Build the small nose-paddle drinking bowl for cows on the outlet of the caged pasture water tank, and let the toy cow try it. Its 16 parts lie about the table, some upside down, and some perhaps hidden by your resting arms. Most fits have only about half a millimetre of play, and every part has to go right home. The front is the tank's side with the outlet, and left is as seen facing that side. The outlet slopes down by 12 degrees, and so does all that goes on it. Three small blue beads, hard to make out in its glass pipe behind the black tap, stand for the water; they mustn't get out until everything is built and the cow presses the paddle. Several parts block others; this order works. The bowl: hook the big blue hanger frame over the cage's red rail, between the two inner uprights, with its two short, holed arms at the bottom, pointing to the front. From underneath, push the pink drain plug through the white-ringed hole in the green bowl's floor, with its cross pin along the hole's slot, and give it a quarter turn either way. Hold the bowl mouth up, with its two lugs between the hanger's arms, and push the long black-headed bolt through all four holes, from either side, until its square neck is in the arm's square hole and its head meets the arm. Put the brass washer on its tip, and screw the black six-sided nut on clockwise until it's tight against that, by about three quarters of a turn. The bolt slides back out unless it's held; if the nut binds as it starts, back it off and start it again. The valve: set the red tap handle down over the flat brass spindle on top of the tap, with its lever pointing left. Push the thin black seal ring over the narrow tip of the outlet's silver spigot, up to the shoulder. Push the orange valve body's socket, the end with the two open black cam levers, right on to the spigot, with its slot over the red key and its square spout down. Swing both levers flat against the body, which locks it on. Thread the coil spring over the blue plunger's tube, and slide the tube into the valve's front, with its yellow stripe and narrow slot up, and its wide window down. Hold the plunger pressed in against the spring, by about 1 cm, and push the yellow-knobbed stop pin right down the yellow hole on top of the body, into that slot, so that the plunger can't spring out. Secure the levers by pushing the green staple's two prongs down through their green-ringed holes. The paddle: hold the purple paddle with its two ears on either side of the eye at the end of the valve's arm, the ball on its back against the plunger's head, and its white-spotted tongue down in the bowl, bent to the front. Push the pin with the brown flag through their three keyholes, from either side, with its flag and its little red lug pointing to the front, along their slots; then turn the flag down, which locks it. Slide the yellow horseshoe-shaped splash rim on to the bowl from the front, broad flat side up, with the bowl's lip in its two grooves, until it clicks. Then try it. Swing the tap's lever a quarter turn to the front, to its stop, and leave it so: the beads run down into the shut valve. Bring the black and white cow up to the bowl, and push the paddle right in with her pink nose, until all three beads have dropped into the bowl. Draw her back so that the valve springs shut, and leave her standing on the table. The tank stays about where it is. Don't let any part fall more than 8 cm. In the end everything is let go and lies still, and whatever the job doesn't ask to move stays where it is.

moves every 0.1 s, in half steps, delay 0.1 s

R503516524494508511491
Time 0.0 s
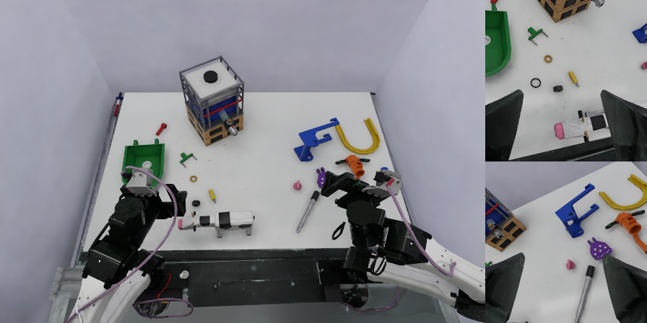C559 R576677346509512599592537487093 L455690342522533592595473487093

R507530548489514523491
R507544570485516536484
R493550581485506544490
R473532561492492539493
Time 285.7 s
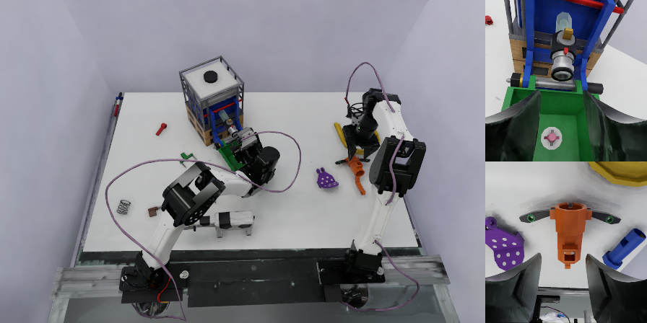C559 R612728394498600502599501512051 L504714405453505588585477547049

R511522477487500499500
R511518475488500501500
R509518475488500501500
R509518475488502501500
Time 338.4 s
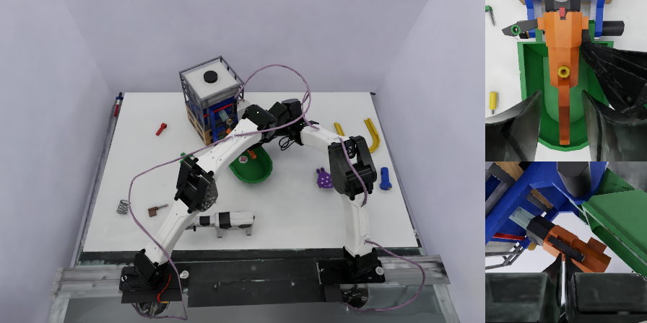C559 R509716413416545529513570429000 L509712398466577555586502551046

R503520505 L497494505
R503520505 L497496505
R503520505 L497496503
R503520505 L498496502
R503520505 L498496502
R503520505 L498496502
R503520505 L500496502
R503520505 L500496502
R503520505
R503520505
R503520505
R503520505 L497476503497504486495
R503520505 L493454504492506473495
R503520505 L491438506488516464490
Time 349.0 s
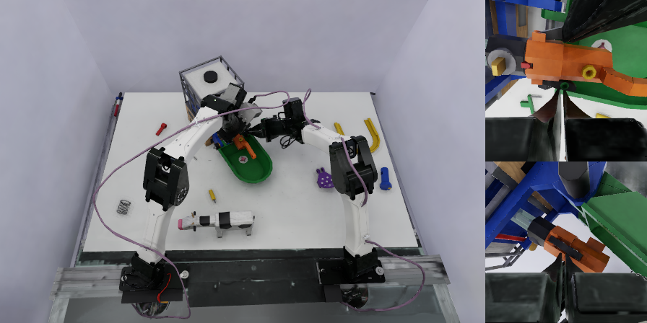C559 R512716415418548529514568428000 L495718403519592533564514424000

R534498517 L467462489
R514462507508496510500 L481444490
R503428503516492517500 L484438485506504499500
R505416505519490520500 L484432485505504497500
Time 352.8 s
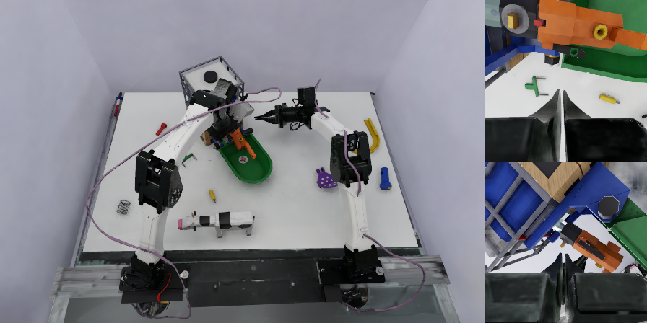C559 R520713428408533520510570429000 L489709401519593533564514424000

R468506485495488505500
R468508485495490505500
R473506488495490505500
R481502488495492503500
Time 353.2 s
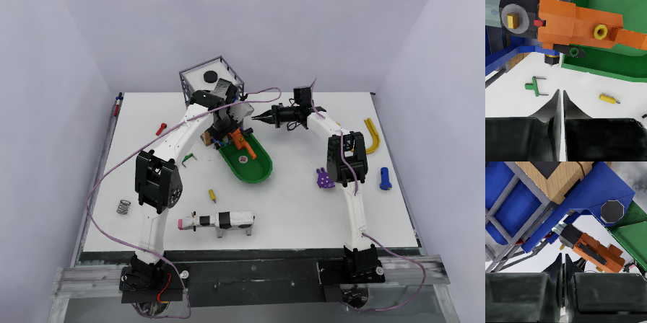C559 R517714428407532518510570429000 L489709401519593533564514424000

R485498487497492503500
R489496486497494503500
R488498484497494503500
R488500484497494503500
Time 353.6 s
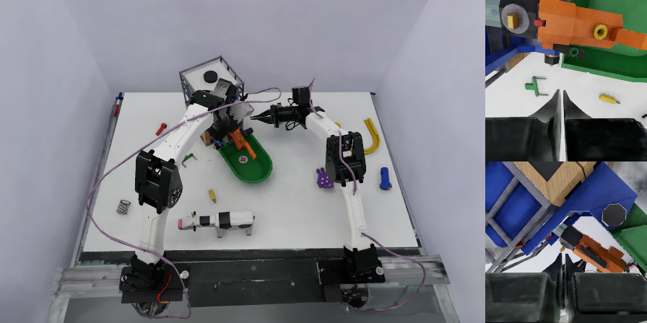C559 R517714429407532518510570429000 L489709401519593533564514424000

R488502484496494501500
R491502488
R496504493
R502504498
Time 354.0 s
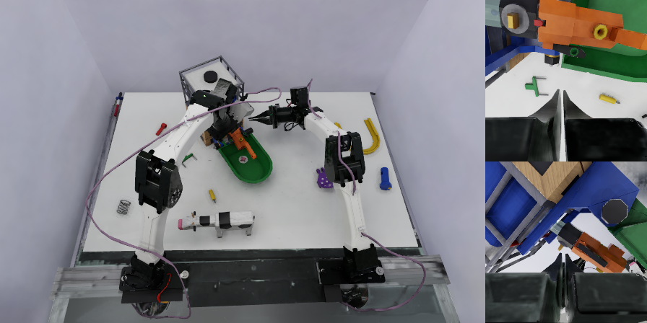C559 R515714427406531514512569429000 L489709401519593533564514424000

R504502501
hold
hold
hold
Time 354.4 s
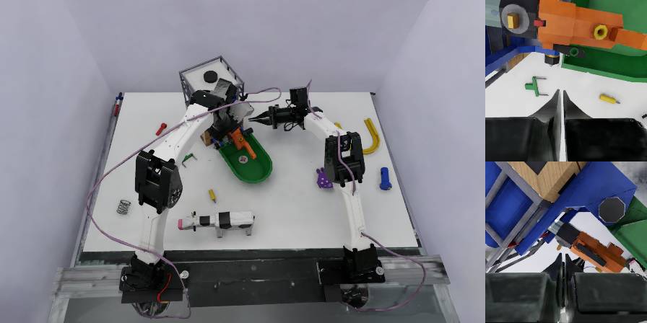C559 R515714426406531514512568428000 L489709401519593533564514424000

hold
R488504501
R473510500
R464514502
R455518502500500502500
R469514499
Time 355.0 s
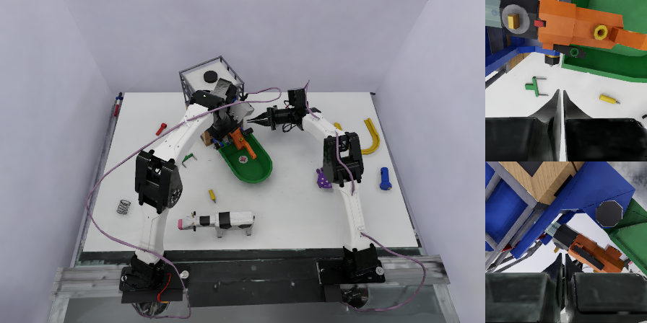C559 R511716425406531512513568428000 L489709401519593533564514424000

R489508498
R507502496504508499500
R516506488502508500500
R517494484504508499500
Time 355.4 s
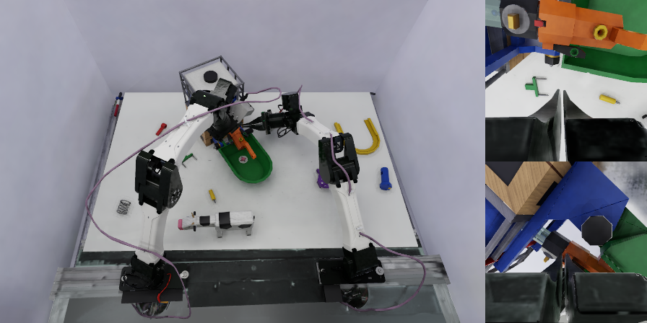C559 R509722422406532509515566426000 L489709401519593533564514424000

R516470488508508500500
R513472485506508501500
R511472483506508501500
R510474490504508499500
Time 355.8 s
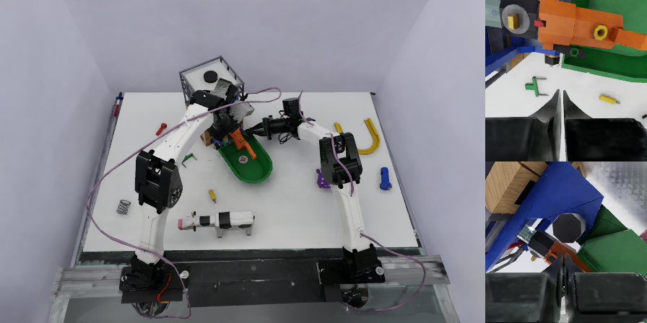C559 R510722418405531510514567427000 L489709401519593533564514424000

R506474490504508499500
R502476491504508499500
R502476489504508499500
R499476488502508500500
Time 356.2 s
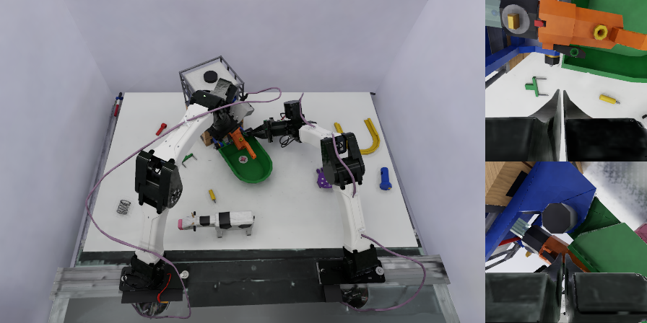C559 R511722416405530511514568428000 L489709401519593533564514424000

R498476490502508500500
R497478488502508498500
R496478491502506498500
R495478495502506498500
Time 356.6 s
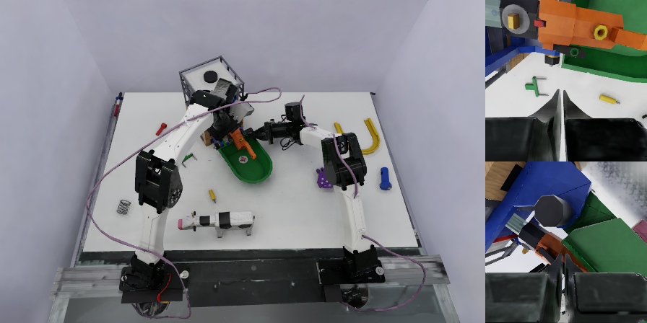C559 R511722414405530511513568428000 L489709401519593533564514424000

R495478497502506498500
R497478497502506498500
R497478497502506498500
R497478497502506498500
R496476499
